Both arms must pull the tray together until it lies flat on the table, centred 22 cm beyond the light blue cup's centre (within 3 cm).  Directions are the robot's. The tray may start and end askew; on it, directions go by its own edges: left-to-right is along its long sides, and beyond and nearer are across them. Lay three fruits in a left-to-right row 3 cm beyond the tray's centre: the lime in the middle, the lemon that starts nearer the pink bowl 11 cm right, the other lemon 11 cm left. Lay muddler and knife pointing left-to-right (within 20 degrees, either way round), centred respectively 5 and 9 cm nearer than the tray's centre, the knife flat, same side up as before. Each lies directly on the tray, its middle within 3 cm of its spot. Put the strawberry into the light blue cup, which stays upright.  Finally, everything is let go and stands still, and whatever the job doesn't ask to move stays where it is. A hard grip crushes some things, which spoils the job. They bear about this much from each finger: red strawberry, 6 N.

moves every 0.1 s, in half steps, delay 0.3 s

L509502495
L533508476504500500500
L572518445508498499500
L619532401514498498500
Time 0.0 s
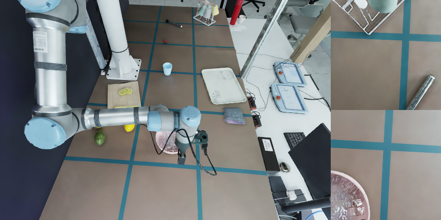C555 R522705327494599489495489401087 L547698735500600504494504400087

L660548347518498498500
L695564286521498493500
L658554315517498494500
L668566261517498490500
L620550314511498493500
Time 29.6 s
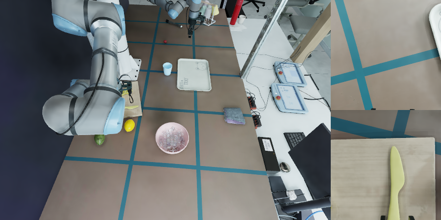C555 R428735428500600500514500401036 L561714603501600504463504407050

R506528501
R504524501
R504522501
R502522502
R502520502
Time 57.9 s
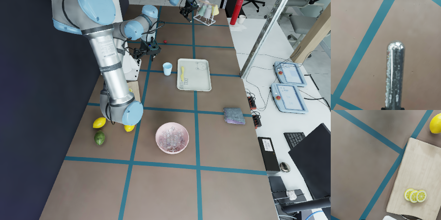C555 R472676465483598502412486456087 L556709678490597522409500459022

L502496498
L502496500
hold
hold
hold
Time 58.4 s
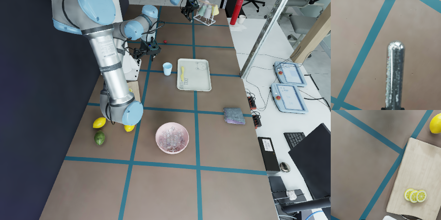C555 R472676465483598502412486456087 L557707676490597523407500462022

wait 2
L505506491
L523520461500504500490
L548540415502510500490
L575566354504518501490
L594588285506524501490
L578576313504520501490
L577588259504524501490
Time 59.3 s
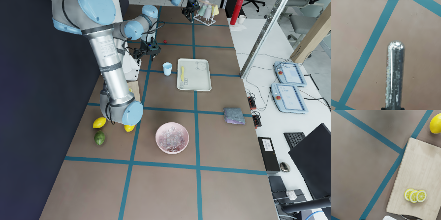C555 R472676465483598502412486456087 L560708672491597523407500463022

L551566314502518502490
L548580250502524502490
L532560305502518500490
L523572231502524500490
L512556287502518500490
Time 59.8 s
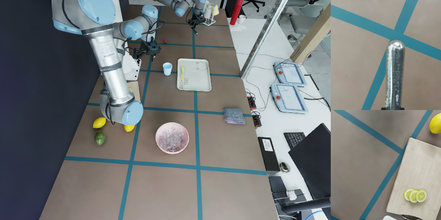C555 R472676465483598502412486456087 L572720642493596526403500474022

L497564214500524500490
L492548275500518500490
L470552208498524500490
L470538272498518500490
L444538215498522500490
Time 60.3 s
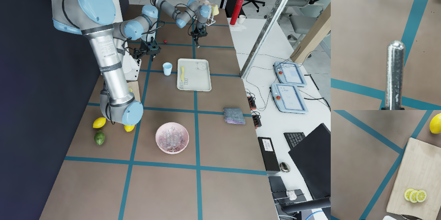C555 R472676465483598502412486456087 L576729607496596528401500485022

L451528280498516500490
L427524233498520500490
L439516298498516500490
L418512264496518500490
L405504258496518500490
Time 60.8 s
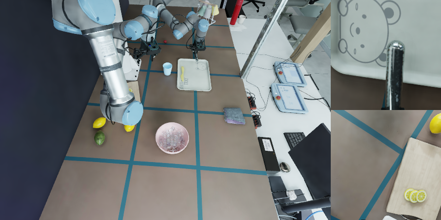C555 R472676465483598502412486456087 L571735569499596527400500495022

L420502306496514500490
L419496319496512500490
L433496363496510500490
L452498405498506502490
L468498439
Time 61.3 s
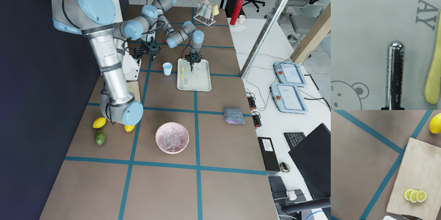C555 R472676465483599502412486456087 L560737536501597526400500504022

L480500466
L488500481
L493502491
L495502495
L496502497
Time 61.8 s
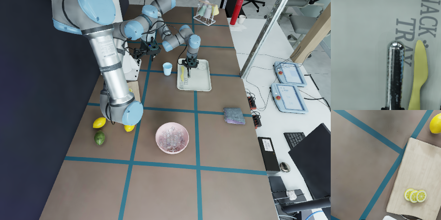C555 R472676465483599502412486456087 L554736522502597525400500507022

L498502498
hold
hold
hold
hold
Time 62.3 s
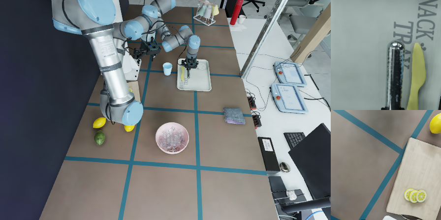C555 R472676465483599502412486456087 L553736521501597525400500507022

L500508500
L500516500
L500526502500502498490
L500532502
L500536502
L500540504
L500540504
L500538504
L500532504
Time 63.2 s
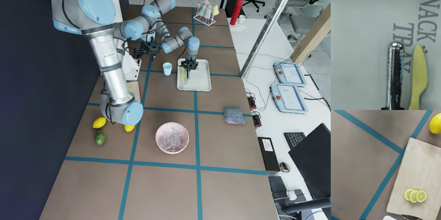C555 R472676465483599502412486456087 L553740520502597524400500508022

L502524502
L502516500
L502510500
L500504500500500500514
L500502500500500500512
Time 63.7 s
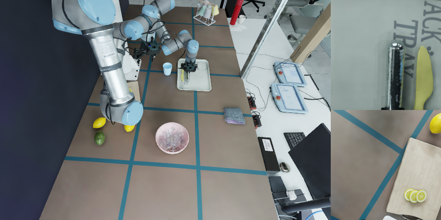C555 R472676465483599502412486456087 L553745521502597524400500508022

L500500500500500500512
L500500500500500500512
L500498500500500500511
hold
L500482496
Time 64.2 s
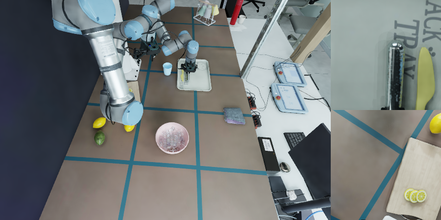C555 R472676465483599502412486456087 L553746521502597524400500508028

L499466492
L496432497498502500500
L492404503496504500500
L483392538492512501500
L471396576490518503500
L463400605488524503500
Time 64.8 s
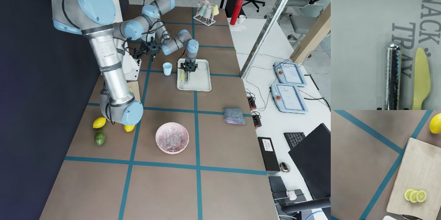C555 R472676465483599502412486456087 L552742520502597524400500508034

L457402624486526504500
L456406630484528504500
L454410633484528504500
L460422618486524504514
L464434601488522503514
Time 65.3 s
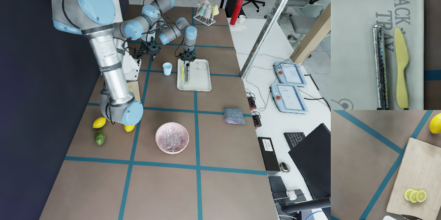C555 R472676465483599502412486456087 L548727530503598518402500518034

L477454571492514503514
L486470548496510502514
L494484529498504500506
L498492516
L499496510
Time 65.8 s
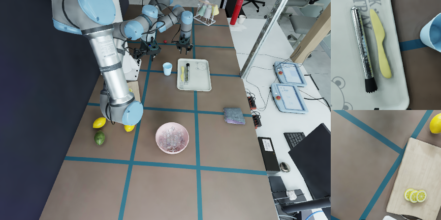C555 R472676465483599502412486456087 L542716545503599511405499530044

L501498508
L503500506
L502500504
hold
hold
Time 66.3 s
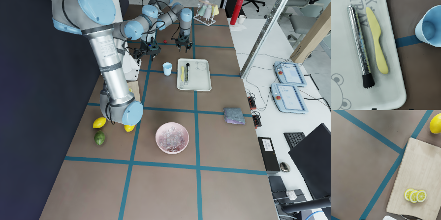C555 R472676465483599502412486456087 L541714548503599510405499531048

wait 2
L499508508
L496524531498502502500
L490548566498504502500
L481574609496508502500
L469594655494510503500
L454606697492512503500
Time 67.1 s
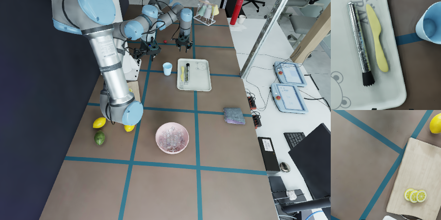C555 R472676465483599502412486456087 L541715550503599511405499531048

L438608731492514503500
L445582686494512503500
L430572702492512503500
L418558716492514503500
L403544738492514503500
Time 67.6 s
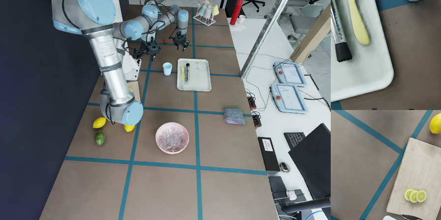C555 R472676465483599502412486456087 L537729574502600508406499535048

L419530687494512503500
L411514690492512503500
L406498683492512503500
L400484682492514503500
L400474670492512503500
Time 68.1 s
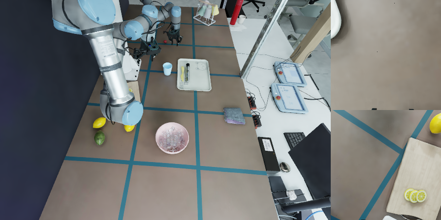C555 R472676465483599502412486456087 L526738606501600505409499541048

L411470642494512503500
L430472605496508502500
L454480566496506500500
L472488536
L484494516
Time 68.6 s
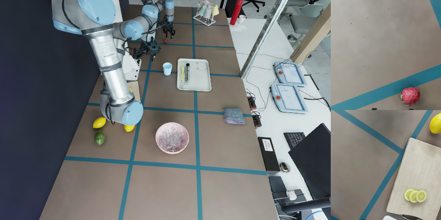C555 R472676465483599502412486456087 L512736632500600501411500546048

L491496505
L494498501
hold
hold
hold
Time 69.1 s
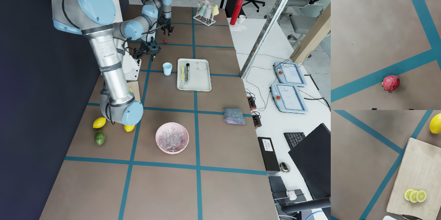C555 R472676465483599502412486456087 L508734639500600500412500548048

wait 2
L500502496502516500500
L499502492502530500500
L497502488502546500500
L496502486500556502500
L494502485500562502500
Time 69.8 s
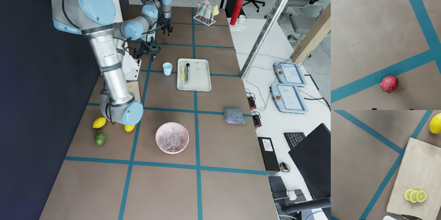C555 R472676465483599502412486456087 L508734638500600500413500550048

L494502485500564502500
L494504483500566500500
L494504483500566500500
L494504483500566500500
L494506485500566500500
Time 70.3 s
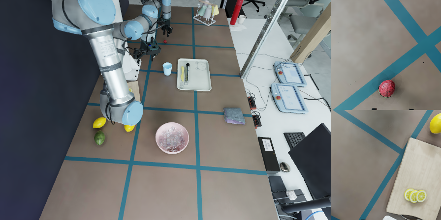C555 R472676465483599502412486456087 L507734637500600500431500572047

L494506485500568500500
L494508487500568500500
L494512485500562500500
L494516485500556500500
L494524487500540500500
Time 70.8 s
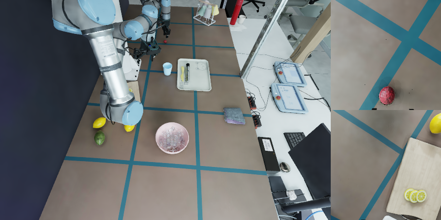C555 R472676465483599502412486456087 L506735634500600500460500591047

L495528489500526500500
L497528492500514500500
L497530494500508500500
L500528496
L500528498
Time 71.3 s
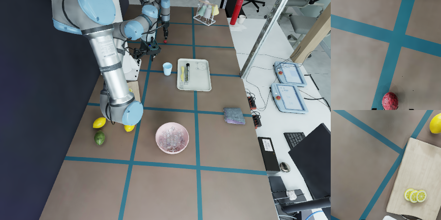C555 R472676465483599502412486456087 L505738632500600500484500599047

L500526500
L500524500
L500522500
L502520500
L502518500
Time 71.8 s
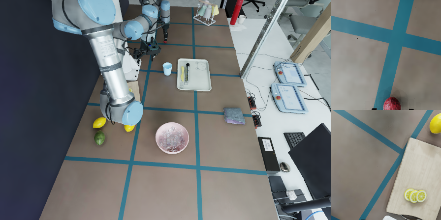C555 R472676465483599502412486456087 L505742631500600500487500599047

L502516500
L500514500
L500512500
L500512502
L500512502
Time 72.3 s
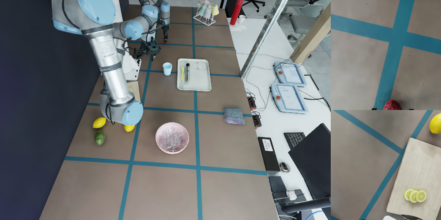C555 R472676465483599502412486456087 L505744631500600500487500599047

L500510502
L502510500
L502510500
L502510500
L500510500
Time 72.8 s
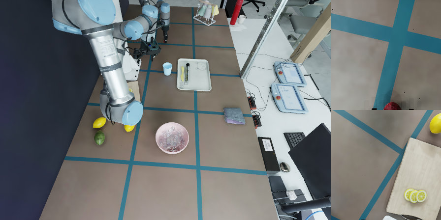C555 R472676465483599502412486456087 L505746632500600500487500599047

L500510500
L500510500
L500510500
L500510500
L500508500
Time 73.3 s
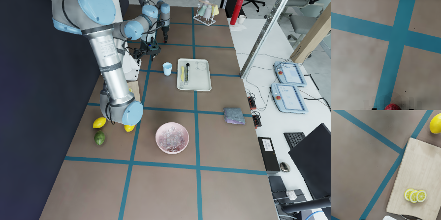C555 R472676465483599502412486456087 L505747632500600500487500599047

L502506500
L502504500
hold
hold
hold
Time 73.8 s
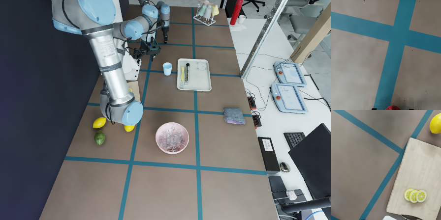C555 R472676465483599502412486456087 L505748631500600500487500599047

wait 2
L500500500500500500476
L500498500500500500476
L500498500500500500476
hold
L500500500500500500485
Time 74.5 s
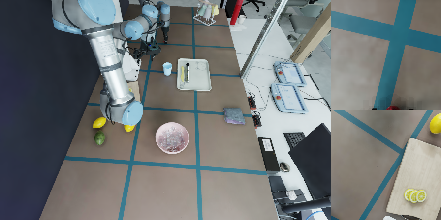C555 R472676465483599502412486456087 L505749631500600500487500599047

L500500500
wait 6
L500480500
L500460500
L502432480500490500500
L501412462502480500500
L504404431502466500500
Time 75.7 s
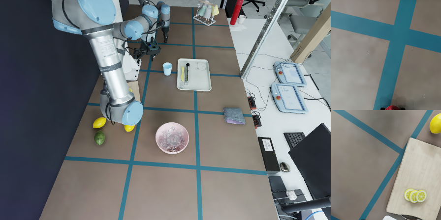C555 R472676465483599502412486456087 L505748631500600500487500599023

L506404404500454500500
L508406386500446500500
L509410374500440500500
L508410370500438500500
L508412368500436500500
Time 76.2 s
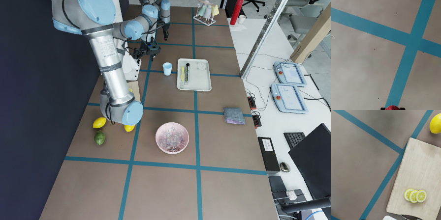C555 R472676465483599502412486456087 L505736624500600501475499597023

L508412368500438500500
L508414370500438500500
L508424386500446500500
L506434403500454500500
L504454433500468500500
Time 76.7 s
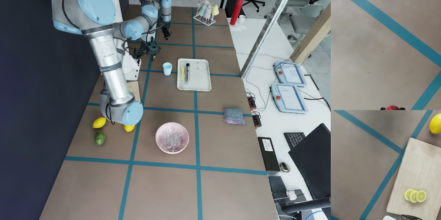C555 R472676465483599502412486456087 L507723605500600501446499584023

L503470457500480500500
L501484478500488500500
L501492488500494500500
L501496494
hold
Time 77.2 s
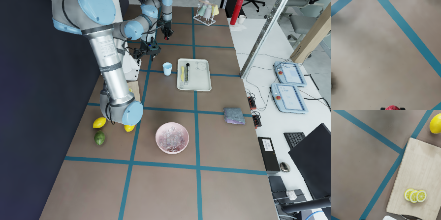C555 R472676465483599502412486456087 L507714591499600501429499571023

hold
hold
hold
hold
L502508488500496500500
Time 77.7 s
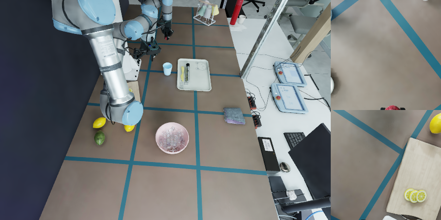C555 R472676465483599502412486456087 L508713590499600501428499569023

L511520444500486498500
L522538382500470498500
L527550313500456498500
L528552253500442500500
L520540292500452500500
L511526267500446500500
L502512260500446500500
L495500263500448500500
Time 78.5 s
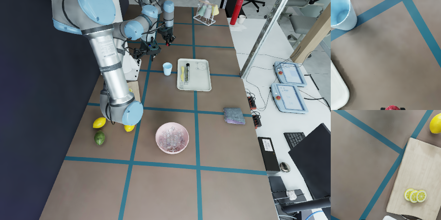C555 R472676465483599502412486456087 L511719571500600500417500556023

L491494300500456500500
L491492360500470500500
L492494416500482500500
L495498456500490500500
L495500478
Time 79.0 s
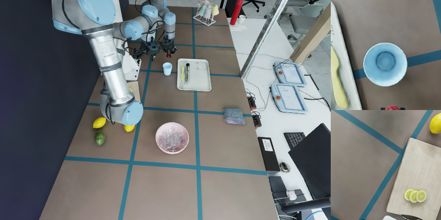C555 R472676465483599502412486456087 L512721537500600500405500532023

L497502490
L497502494
hold
hold
hold
